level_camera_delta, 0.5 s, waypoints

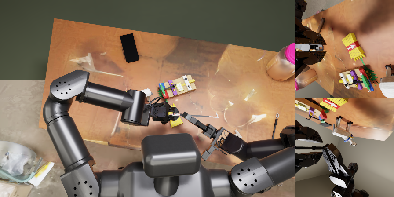R 191 1136 304, -82 -4 57, -11 -97 -23, 26. L 146 1136 309, 59 79 16, 8 -25 97, 15. Camera 1315, 1 95 32, 100 -1 0

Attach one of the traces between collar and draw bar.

R499499500500499500474 L500500500500500500485
